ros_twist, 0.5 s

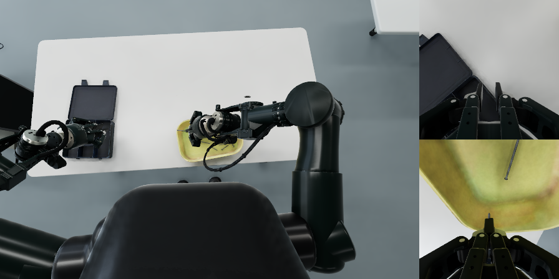R 311 14 86, 11 45 -89, -99 14 -5, 2. L 339 325 119, 34 -28 -90, -72 -69 -6, 21. Camera 135 -49 935, 16 -1 -99, -8 -100 0

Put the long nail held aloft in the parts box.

right_twist: {linear: {x: 0.020, y: 0.060, z: 0.034}, angular: {x: 0.20, y: -0.10, z: 0.14}}
right_gripper: {position: 0.000}
left_twist: {linear: {x: -0.006, y: -0.144, z: 0.037}, angular: {x: 0.18, y: 0.00, z: -0.59}}
left_gripper: {position: 0.022}
